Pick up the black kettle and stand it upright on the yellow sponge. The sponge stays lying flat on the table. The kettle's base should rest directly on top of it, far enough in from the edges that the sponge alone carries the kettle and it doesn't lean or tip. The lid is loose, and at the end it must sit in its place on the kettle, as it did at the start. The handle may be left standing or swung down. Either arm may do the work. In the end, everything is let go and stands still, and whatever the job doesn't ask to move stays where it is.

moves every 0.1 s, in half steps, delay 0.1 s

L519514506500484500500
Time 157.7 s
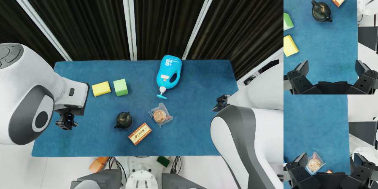C567 R567636280501600498491498400085e557551163 L441635290500600499492499400085e433551173

L540528511500468500500
L564544517500456500500
L580560519500454500500
L573564520497460499500
L571570518497460499500
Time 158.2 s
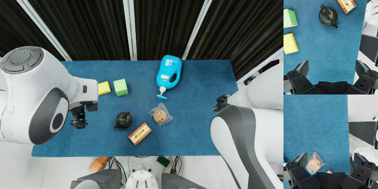C567 R567636280501600498491498400085e557551163 L449639292499600501511501401085e435550175

L570572521497458497500
L563568519497462497500
L562572517497460497500
L562576517497458497500
L557572515497460497500
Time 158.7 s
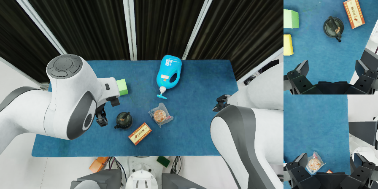C567 R567636280501600498491498400085e557551163 L463650296499600501536501407085e438546186

L557578515497460499500
L552580515497460499500
L546576515497462499500
L531560510497472497500
L524552508497476497500
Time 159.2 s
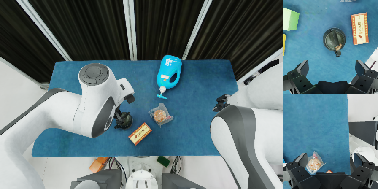C567 R567636280501600498491498400085e557551163 L472661298498600501554502416085e441544196

L521544509499478496500
L519540510499478496500
L520538508499480496500
L517536506499482496500
L515532505497484497500
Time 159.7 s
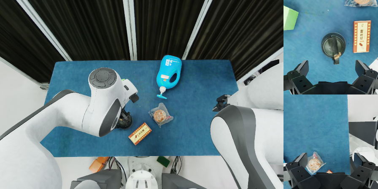C567 R567636280501600498491498400085e557551163 L475667299499600501563502422085e443543202

L515530505497486499500
L513528506497486499500
L514528508499486498500
L512524508499488498500
L507520508499492498500
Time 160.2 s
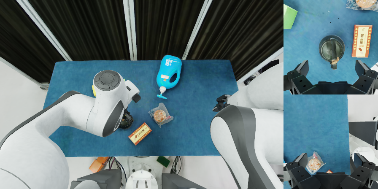C567 R567636280501600498491498400085e557551163 L477671299499600501568501427085e444543206

L504514505497494499500
L502512506
L502510506
L504510505
L504508505
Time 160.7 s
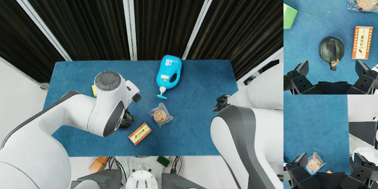C567 R567636280501600498491498400085e557551163 L477672299499600501569501428085e444543207

L504506505
L503504503
hold
hold
hold
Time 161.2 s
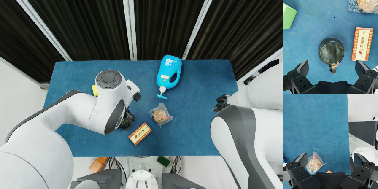C567 R567636280501600498491498400085e557551163 L478673300500600500570500429085e444543210

hold
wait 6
L497518499502500499462
L497534499502500499462
L497546497500500500463
L496546495498500501479
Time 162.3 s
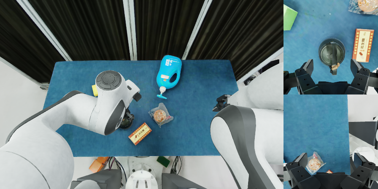C567 R567636280501600498491498400085e557551163 L478674300500600501570501429060e444543211

L496546495496500501495
L496542500
L494538500
L494536500
L492534501
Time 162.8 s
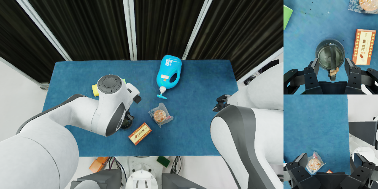C567 R567636280501600498491498400085e557551163 L479680300502600500571499430047e445543216

L492534501
L491534499
L491528499
L491524499
L491518499
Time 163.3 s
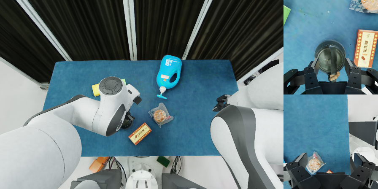C567 R567636280501600498491498400085e557551163 L479683300502600500571499430047e445543220

L491514499
L491512499
L491512499
L491510499
L495508498
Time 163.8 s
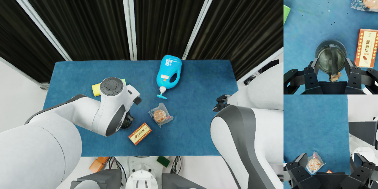C567 R567636280501600498491498400085e557551163 L478684300500600500571500429047e445544221

L497506499
hold
hold
hold
hold
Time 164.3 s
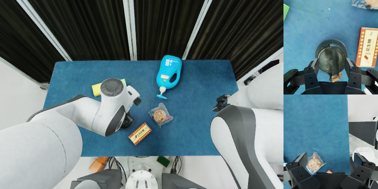C567 R567636280501600498491498400085e557551163 L478686300500600500570500429047e445544222

L500496500502498499460
L500496500502498499460
L500496500500498500460
L499496498500500500470
L499496498500500500485
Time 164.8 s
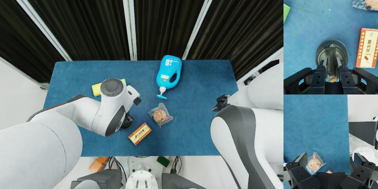C567 R567636280501600498491498400085e557551163 L478686300500600500571500429012e445544222

L499494498500500500490
L499494498500500500490
L499494498500500500490
L499476498
L499458498
L488426507
L480398516
L462398536
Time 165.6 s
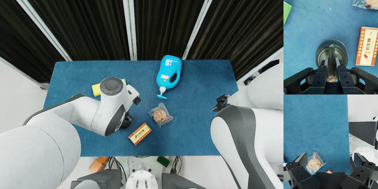C567 R567636280501600498491498400085e557551163 L476681300499600499571501430010e444543218

L446412550
L436434558
L431462562
L430480564496502495490
L430490569497502497490
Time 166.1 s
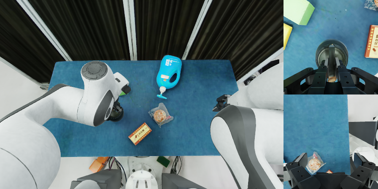C567 R567636280501600498491498400085e557551163 L466670308498600502572503430010e443543211

L432496576495504498490
L435502584495506498490
L437504588495506498490
L444508596495506498490
L449510602496504500490
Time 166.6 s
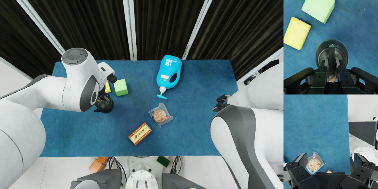C567 R567636280501600498491498400085e557551163 L452669320500600502572502431010e440543220

L457510602496504500490
L471508581496506500490
L479508574496506500490
L486508565496506500490
L486506561496506500490
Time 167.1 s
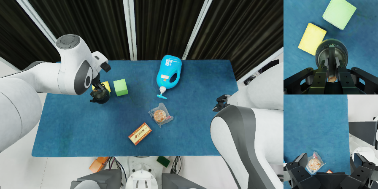C567 R567636280501600498491498400085e557551163 L447670332500600502572501431010e437545231

L487504556496506501490
L487504550496504501490
L486504544496504501490
L487504539
L488504536
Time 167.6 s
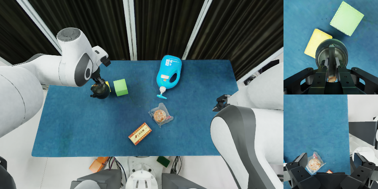C567 R567636280501600498491498400085e557551163 L446671339500600502572501430010e436547237

L487502535
L487502535
L487502528
L489502523
L490502519
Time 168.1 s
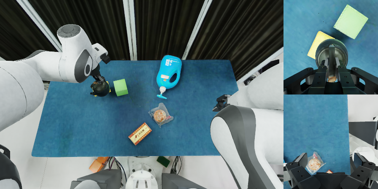C567 R567636280501600498491498400085e557551163 L445671342501600502572501430010e435548240

L490502514
L490500514
L490500514
L492500514
L495502510
